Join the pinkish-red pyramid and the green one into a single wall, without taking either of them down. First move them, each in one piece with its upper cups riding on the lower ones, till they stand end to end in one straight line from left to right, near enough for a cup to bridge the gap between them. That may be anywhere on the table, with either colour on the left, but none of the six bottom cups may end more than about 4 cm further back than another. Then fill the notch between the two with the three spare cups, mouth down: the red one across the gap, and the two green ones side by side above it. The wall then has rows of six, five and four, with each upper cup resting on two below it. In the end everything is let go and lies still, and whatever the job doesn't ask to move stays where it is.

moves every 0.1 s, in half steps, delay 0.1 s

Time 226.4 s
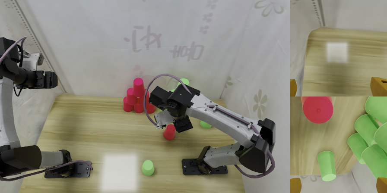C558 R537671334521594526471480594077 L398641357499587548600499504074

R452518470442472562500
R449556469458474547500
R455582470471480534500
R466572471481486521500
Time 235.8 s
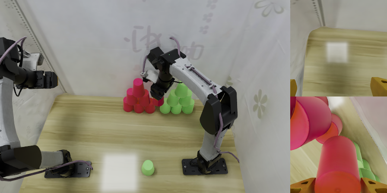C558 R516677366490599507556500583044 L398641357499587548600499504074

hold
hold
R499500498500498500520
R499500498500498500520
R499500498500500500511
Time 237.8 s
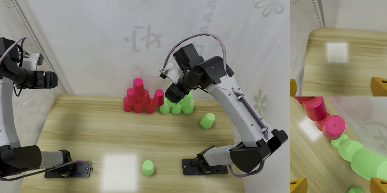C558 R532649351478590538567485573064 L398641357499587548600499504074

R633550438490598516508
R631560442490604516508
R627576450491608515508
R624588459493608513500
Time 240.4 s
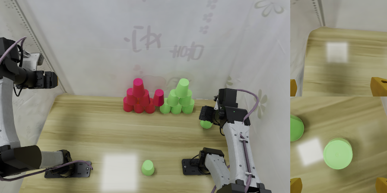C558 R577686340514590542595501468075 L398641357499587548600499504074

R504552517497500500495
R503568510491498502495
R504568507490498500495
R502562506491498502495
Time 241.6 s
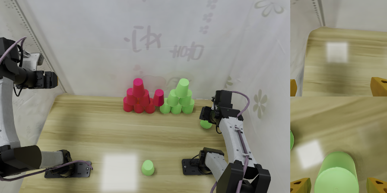C558 R579698346514590542594500467056 L398641357499587548600499504074

R496504498498498501495
R496500501500498500495
R497500500500498500495
R497500500500500500495
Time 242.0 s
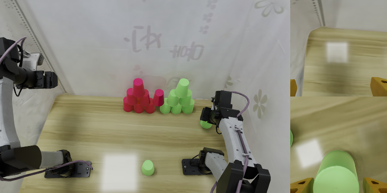C558 R579698345514590541595500467048 L398641357499587548600499504074

R498500501500500500495
R498500501501500502495
R498500501501500502495
R500500500500500500495
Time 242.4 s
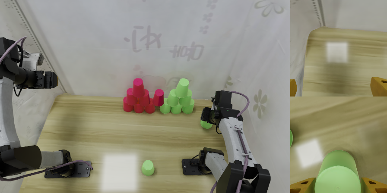C558 R579698345514590541595500468044 L398641357499587548600499504074

R500500500500500500508
R500484500512500498500
R500466500523500497500
R496438498532498495500
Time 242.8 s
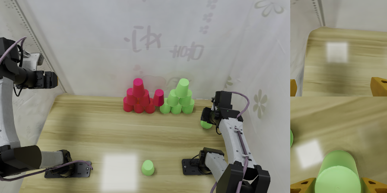C558 R579697345515589543595500468044 L398641357499587548600499504074

R492420499538494492500
R472398494526480494500
R455376495518468493500
R440348505512454493500
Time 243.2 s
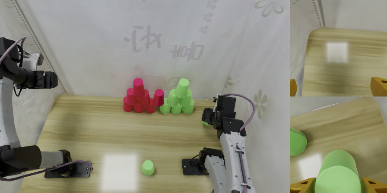C558 R577686343515581557596502472044 L398641357499587548600499504074

R431336507508446494500
R423340506502440496500
R417348509497438497500
R408354513499434498500
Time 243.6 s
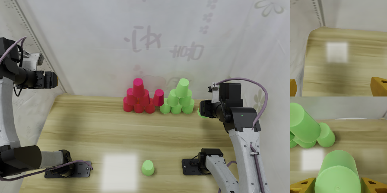C558 R565662342500582558600500501044 L398641357499587548600499504074

R403358517498432501500
R395368523498430501500
R389378531501428502500
R379400547504424502500
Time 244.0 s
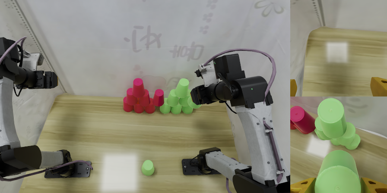C558 R549641345480585549593501537044 L398641357499587548600499504074

R373418557506422501500
R373456565505426496500
R374486570503430495500
R396520556498446491500
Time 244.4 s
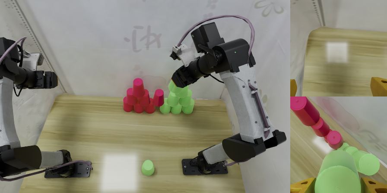C558 R529631356464586537572500569044 L398641357499587548600499504074

R416538543495458491500
R441542525496474493500
R454538519499484496500
R465544513500494497500
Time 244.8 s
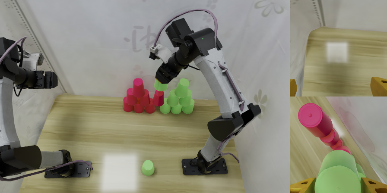C558 R515639364463589525556500583044 L398641357499587548600499504074

R472560510496498495500
R481556505496500495500
R487538503
R494514499
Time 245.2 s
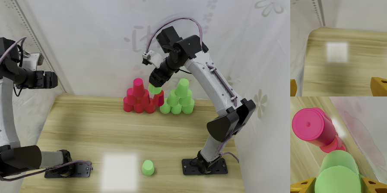C558 R509649366463590522553501585044 L398641357499587548600499504074

R500498497
R503488497
R503486497
R503488497
R503486497
R503488497
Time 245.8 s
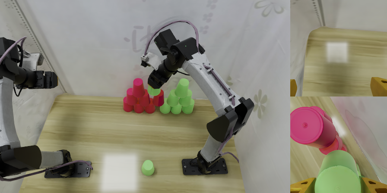C558 R509651366463591522554502584044 L398641357499587548600499504074

R503488497
R503490497
R502494499
hold
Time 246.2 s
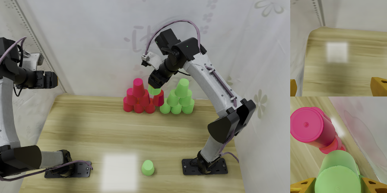C558 R509650366463590523554500584044 L398641357499587548600499504074

hold
hold
R493508504
R487516506
R490526503
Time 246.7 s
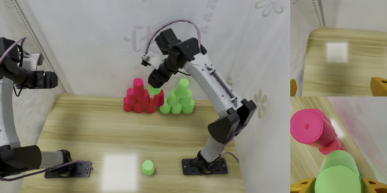C558 R509649366463589525554500584044 L398641357499587548600499504074

R497536500
R502532499
R503522497
R503514497
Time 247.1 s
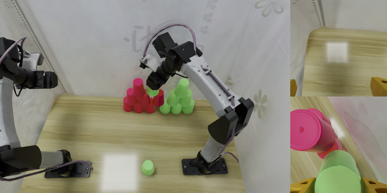C558 R507654367463590524554500584044 L398641357499587548600499504074

R505512496
R505510496
R503508497
R502504499
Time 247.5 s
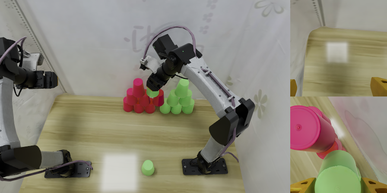C558 R507656367463590524554500584044 L398641357499587548600499504074

R503504497
R503504497
R503504497
hold
hold
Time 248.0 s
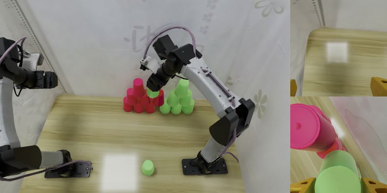C558 R508656367463590524554500584044 L398641357499587548600499504074

hold
hold
R501500502500500500520
R501500502500500500520
R501500502500500500510
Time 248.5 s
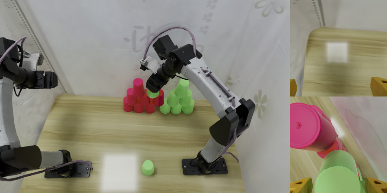C558 R508656366463590523554500584058 L398641357499587548600499504074

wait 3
R500484500505500503500
R500466500509500505500
R500440497516500510500
R502422499521500514500
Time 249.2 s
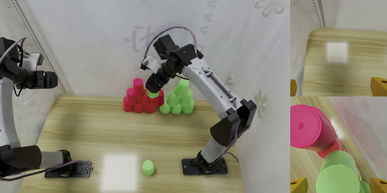C558 R508654366462589525554499584063 L398641357499587548600499504074

R504418479523498512500
R504424458522494511500
R507452417517488502500
R509484382508482494500
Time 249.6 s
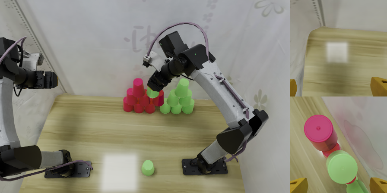C558 R509643361456583534553493585063 L398641357499587548600499504074

R514520359499478486500
R518540354496478483500
R517554357495476484505
R519560358493476485505
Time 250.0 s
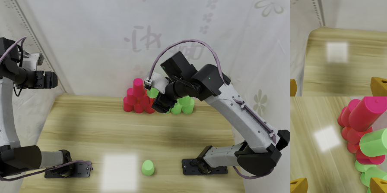C558 R511644336455585528538489592064 L398641357499587548600499504074

R520566363491474486506
R517572365488474489500
R513584371487474490506
R509592374485474491500
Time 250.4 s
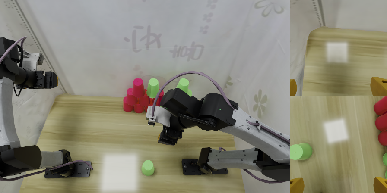C558 R514655310455588515517492598072 L398641357499587548600499504074

R496604390485476494500
R487614402485480494500
R478614435489490493500
R472606463494498492500
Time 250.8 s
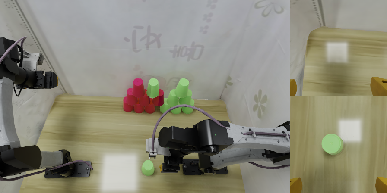C558 R512672291453589500498499600075 L398641357499587548600499504074

R477578488498504491500
R486560499500504490500
R493536504501502492500
R497522503502502493500
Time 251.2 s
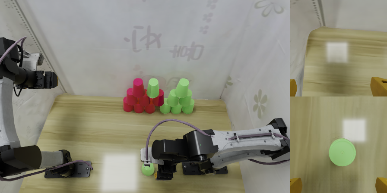C558 R508684287454589498497501600075 L398641357499587548600499504074

R498514501502500493500
R500512503501502494500
R500512503501500494500
R500512503501500494500
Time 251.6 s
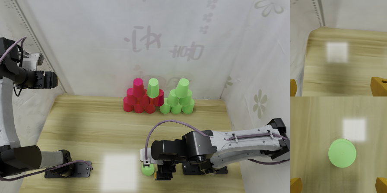C558 R508684288455589498497501600075 L398641357499587548600499504074

R500510500
R500506500
hold
hold
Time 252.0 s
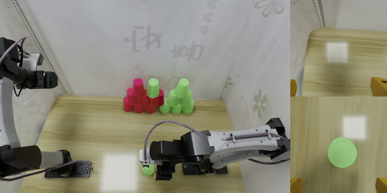C558 R508686288456590498497501600075 L398641357499587548600499504074

hold
R490516503503500500500
R481532505
R479548506503502497495
R481554505503502497495
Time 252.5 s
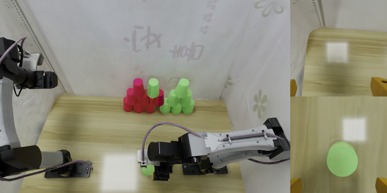C558 R505689287455589498497501600074 L398641357499587548600499504074

R481550505503502497495
R484546505502500496495
R491528505500500497495
R498514504502500499495
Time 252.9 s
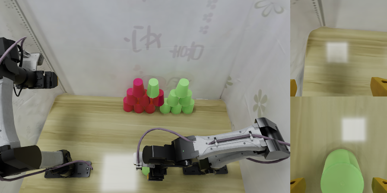C558 R501697288456590499498500600067 L398641357499587548600499504074

R501502502500500500495
R500498503500500500495
R501498502500500500495
R500498503500500500495
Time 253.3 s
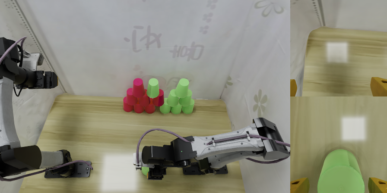C558 R501698288456590499498500600059 L398641357499587548600499504074

R501498502500500500495
R500498500500500500495
R500498500500498500495
R500498500500498500495
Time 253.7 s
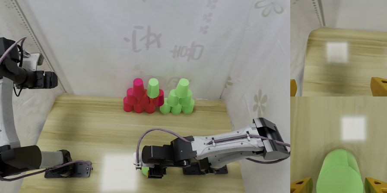C558 R501698288456590499499500600052 L398641357499587548600499504074

R500498500500500500495
R499498498500500500495
R499498498500500500495
R499498498500500500495
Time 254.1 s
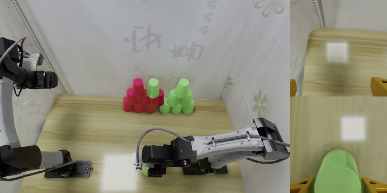C558 R501698288456590499498500600045 L398641357499587548600499504074

R499498498500500500495
R499498498500500500495
R499482498500500510508
R500466500500500518500
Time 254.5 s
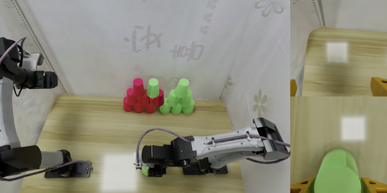C558 R501698288456590499498500600044 L398641357499587548600499504074

R502440506499500527500
R506430511498502530500
R513416535497502525500
R515400560495502519500
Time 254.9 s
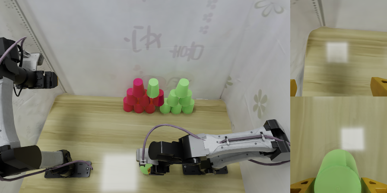C558 R503690290446584500500500600044 L398641357499587548600499504074

R514382577497502518500
R509370575498496523500
R517374574501494523500
R519380574503492523500
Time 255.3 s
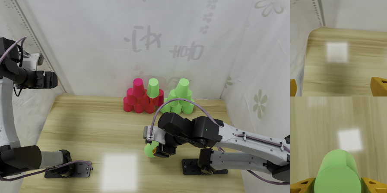C558 R508674306443582505512503599044 L398641357499587548600499504074

R522384578506492523500
R523388579508492522500
R526388582510494525500
R527386587514494527500
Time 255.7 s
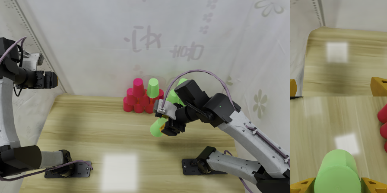C558 R516657322439578510520504598044 L398641357499587548600499504074

R531388591516494529500
R532390596517494530500
R532396600517494530500
R533400604520496530500
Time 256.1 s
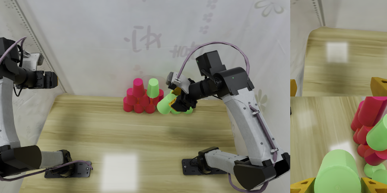C558 R524641340433572517528504596044 L398641357499587548600499504074

R529416605519496523500
R527432602515496516500
R510470582507496499500
R499504568502496483500
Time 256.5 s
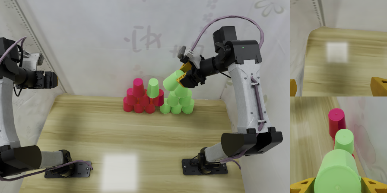C558 R531630358428566522531502595044 L398641357499587548600499504074

R486532540494498471500
R479548522492498462500
R477558513490502459500
R481562515490506456500
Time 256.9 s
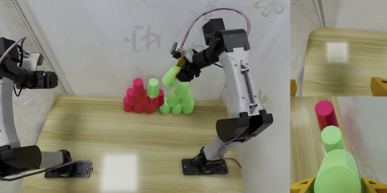C558 R528636364438576517527500596044 L398641357499587548600499504074

R488564517491508461500
R492566519493508467500
R497554515494508477500
R499548508493506485500
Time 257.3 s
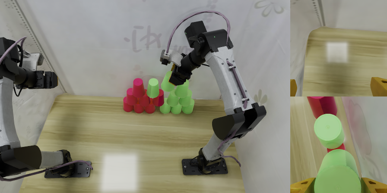C558 R525644365453587515527498596044 L398641357499587548600499504074

R499532508495504491500
R497520505496504495500
R495512504
R494512502
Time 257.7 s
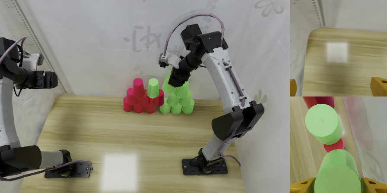C558 R526648366458590514529498596044 L398641357499587548600499504074

R493512504
R493512504
R494508502
R496506501
